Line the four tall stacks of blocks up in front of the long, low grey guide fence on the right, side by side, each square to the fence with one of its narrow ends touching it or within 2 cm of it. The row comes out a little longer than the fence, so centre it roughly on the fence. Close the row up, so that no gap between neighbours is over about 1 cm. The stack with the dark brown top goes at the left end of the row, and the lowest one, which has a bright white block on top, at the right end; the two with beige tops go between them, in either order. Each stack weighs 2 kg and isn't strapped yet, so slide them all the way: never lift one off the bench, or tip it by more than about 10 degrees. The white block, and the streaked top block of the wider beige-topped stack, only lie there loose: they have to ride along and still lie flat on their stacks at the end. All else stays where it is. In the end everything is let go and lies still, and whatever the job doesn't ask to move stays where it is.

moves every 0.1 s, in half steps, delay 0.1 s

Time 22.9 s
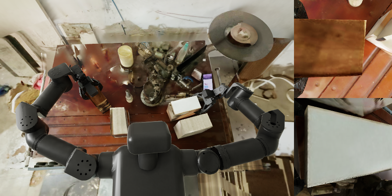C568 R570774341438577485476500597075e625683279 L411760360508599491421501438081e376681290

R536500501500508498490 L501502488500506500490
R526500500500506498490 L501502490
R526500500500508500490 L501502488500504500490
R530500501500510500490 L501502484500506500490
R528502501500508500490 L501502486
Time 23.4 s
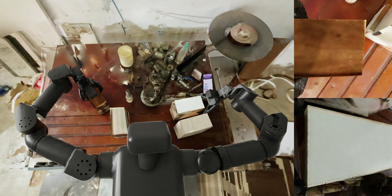C568 R576774341438577488481500598075e626683276 L411760357507599490419500442081e375681289

R526500498500508500490 L501502486500506500490
R530500497500512498490 L502502482500508500490
R526500498500510498490 L503502486
R524500498500510500490 L503502486498504500490
R528500497502512500490 L504502482498506500490
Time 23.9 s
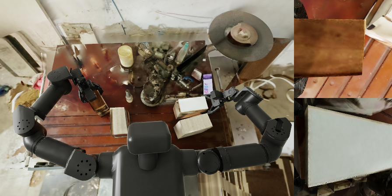C568 R581775341437577492488500599075e627683271 L412760354506599490416500446081e374681287

R526500496502510500490 L501502486
R524500496500510498490 L501502486500506498490
R529500495500512498490 L502502482500506498490
R525500494500510500490 L503502486
R525502494500512500490 L503502486500506500490
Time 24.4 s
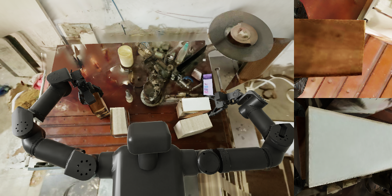C568 R587775339437577498497500600075e628684266 L412760350506599489413500450081e373682285

R527500492500516500490 L503502484500508500490
R525500492500512500490 L503502486
R525500492500512498490 L503502486500504500490
R527500490500516498490 L504502482500506500490
R523500492500512500490 L503502486
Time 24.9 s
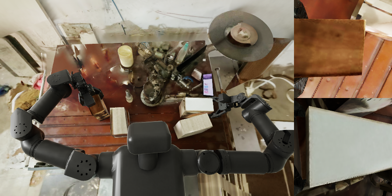C568 R592775338437578505508500600075e629684260 L413760346505599490411500455081e372682283

R523500490500514500490 L503502486498504500490
R525500488500518500490 L506502482498506500490
R523500490500514500490 L503502484
R523500490500514498490 L503502486500504498490
R525500486500518498490 L506502482500506498490
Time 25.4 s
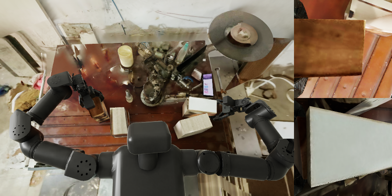C568 R596775335438578512519500598075e629685252 L413760343505599489409500459081e371682281

R521500488500514500490 L505502486
R519500488500514500490 L505502486500504500490
R521500486500520500490 L506502482500506500490
R519500488500516500490 L505502486
R520500484500516500490 L505502486500504498490
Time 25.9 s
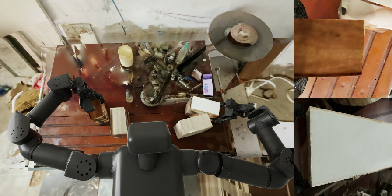C568 R601775333440578520531500595075e628685244 L414760340504599489407500463082e370682279

R520500480500520500490 L506502482500504498490
R518500484500516500490 L505502486
R516500483500518500490 L505500486498504500490
R516500479500522500490 L508500481498506500490
R518500476500526500490 L508502477500508498490
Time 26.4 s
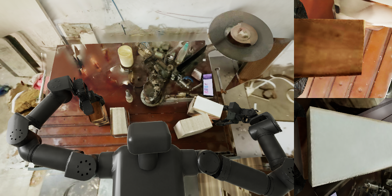C568 R604775329444577528545500589075e626686235 L415760337504599489406500466082e370682277

R518500476500526500490 L508502479500506498490
R514500475500526500490 L508502481500506498490
R512500475500526500490 L508502479500506500490
R510500477500526500490 L508502479498506500490
R510500479498526500490 L508502479498506498490
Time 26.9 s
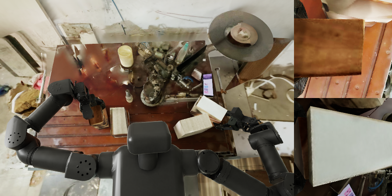C568 R607775324452577542566500575075e621685221 L416760331503599489404500472082e369682274

R508500481498526500490 L508502479500506498490
R508500481500526500490 L508502477500506498490
R506500482500526500490 L510502477498506500490
R505500484500526500490 L510500479498506500490
R503500488500526500490 L510502479500506498490
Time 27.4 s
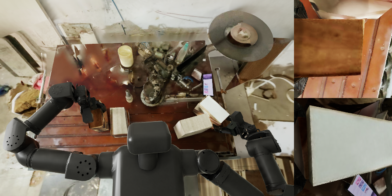C568 R609775320462578550580500560075e616685213 L417760327502599488403499477082e368683272

R503500488500526500490 L508502477500506498490
R503500492500524500490 L508502479498506498490
R503500494500522500490 L508502481498506498490
R500500496500516500490 L507502485
R500500498500514500490 L507502485500504498490
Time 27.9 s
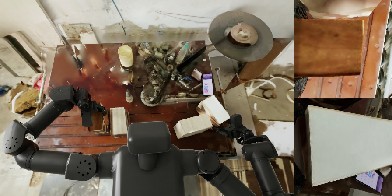C568 R609775319474578557591500542075e612686207 L418760322502599488402500483082e367683269

R500500500500516500490 L507502485
R500500500500516500490 L507502485498504500490
R500498500500510500490 L505500490
R500498500500508500490 L505502490
R500500502500510500490 L505502488500502498490
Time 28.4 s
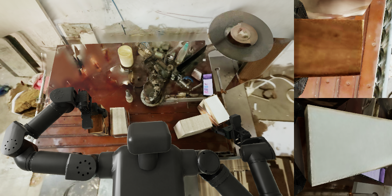C568 R609775319480578559595500532075e610687204 L419760319501599488401499485082e367683268

R500500502500512500490 L505502488
R500498502500514500490 L507502489500502498490
R500498502500508500490 L507502493
R500498504502508500490 L505502490498502498490
R500500504502512500490 L505502488
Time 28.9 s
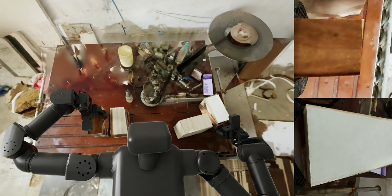C568 R609775319485578561597500524075e609689204 L419760318501599489401500487082e367683266

R500500504500516500490 L507502487498504498490
R498498504500512500490 L507502491
R498498504500510500490 L507502491
R499498506500514500490 L507502489500502500490
R499498506502510498490 L505502490
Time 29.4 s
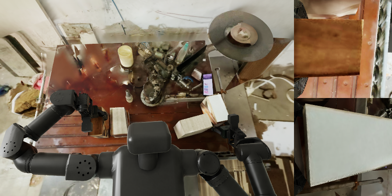C568 R609775320493578562599501511075e607692203 L420760316501599488401500489081e367683266

R499498506502506498490 L505502492
L505502492498502498490
L503502494
L502502496
L502502496
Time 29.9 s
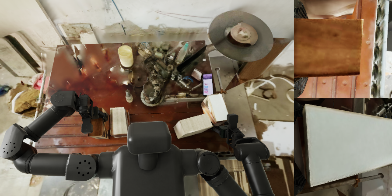C568 R609775321495578562600500508075e607694203 L420760315501599488400500491081e366683265

L502502496
L502502498
L504502498
L502502498
L502502498
L502502498
L504502498
L504502498
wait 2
R500500500500502500490 L502502498498498500514
R500500500500504500490 L502502498498498500514
R502500500500506500490 L504502498500500498512
R502500498500508500490 L506498503502500498507
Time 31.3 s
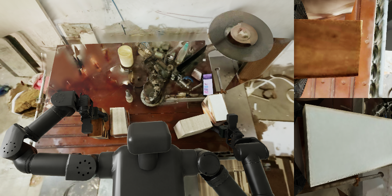C568 R609775321496578563600500506075e607694203 L420760314500599487400499491092e366683265

R504500498500510500490 L504498502
R504500498500510500490 L502498504
R502500500500508500490 L502498504
R502500500 L502498504
R502500500500502500514 L502498504
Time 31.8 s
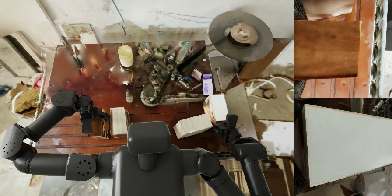C568 R609775321501578563600500499076e606696202 L421760314500599487400499491094e366683265

R502500498500502500510 L502498504
R502500498500500502508 L502498504
R496500500 L502498502
hold
R498502498
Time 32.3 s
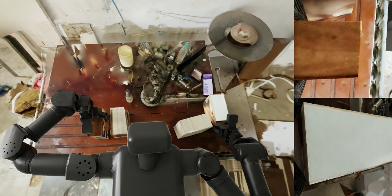C568 R610774321502578563600499498085e605696202 L421760314501599488400499491094e366683265

R496502498
R497498494 L502492502
R497494490500496502500 L502484502
R495490484500494502500 L500476504
R498488482498494502500 L500472504
R497488484 L499476506
R497488484498496500500 L499476506
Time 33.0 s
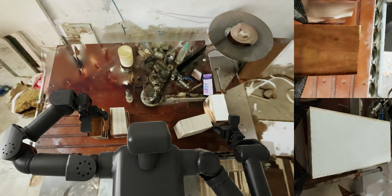C568 R611771319499577563600499502085e604693200 L421755315501599488400500491094e366683265

R496488482498494502500 L500472504
R498488482498494502500 L499474506
R498488482500494502500 L499474506
R496486482500494502500 L500472504
R498490482498496502500 L499476506
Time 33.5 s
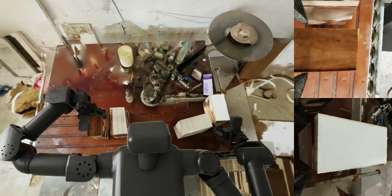C568 R610768316496577563600500507085e602690197 L421749315501599487400500491094e366682265

R496486482500492500500 L495480506500498500500
R492482479500488500500 L492480503500494500500
R490484477500488502500 L484482503500488500500
R488486479500488502500 L476486502498484500500
R490490481500490502500 L478490502498486498500
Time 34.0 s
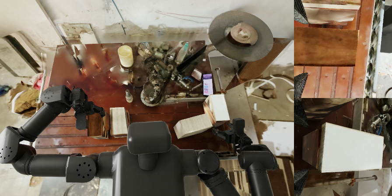C568 R609763311490576564599499517085e598685194 L418744316502599487401500484094e366682263

R490490483500490502500 L478490502498486498500
R488488483498488502500 L474490500498482500500
R487488485498490502500 L476490500498482500500
R487486487500488500500 L476490500496482500500
R485486485498486502500 L472492499494478497500
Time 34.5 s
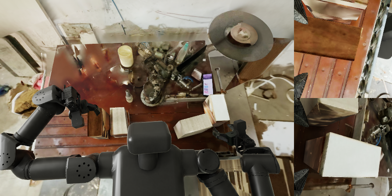C568 R607759309484576563597499525085e596681192 L412741315505599485404500471094e366682258

R487488485498488502500 L474494500494480497500
R487486487498486500500 L474494500492476497500
R483484486498484502500 L474494500490472495500
R487486489498486502500 L478496500494478497500
R487486489496486500500 L480500498492478495500
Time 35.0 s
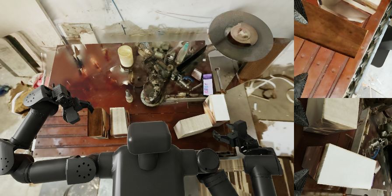C568 R602755306475576560592500539085e595677191 L405740315511597480413500450094e365683254

R485484489496482500500 L480504496489474493500
R485488493498486500500 L482504496490480495500
R484488495496486500500e509476509 L488508495491480493500
R478484494494480499500e515474513 L488510495487474489500
R484490495496484500500 L488510495491480491500
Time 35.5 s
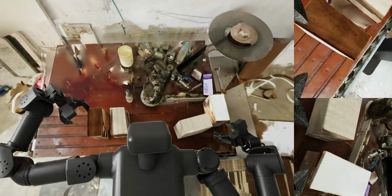C568 R599751305469578555586499550085e596673192 L402740315521595476424501435094e365684252

R484490495496484500505 L492512495491482491500
R478484494494480499505 L495516493487476487500e501490492
R486488497496484500500 L494514495489482491500e501488494
R484490499496484500500 L495518493489482491500
R478486498494478497500 L501522494487476485500
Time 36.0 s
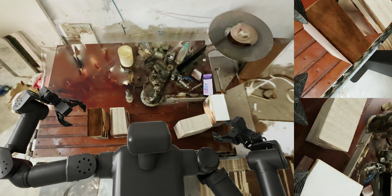C568 R595747305462580547577500564089e600670195 L401743314536589473438501422094e365683249

R482488498496482498500 L497518494489482491500
R482490500496482500500 L499520494491482489500
R476488500496478500500 L507524495490478483500
R484492501496482498500 L501522492491484487500
R484492501496484498500 L503522492491484487500
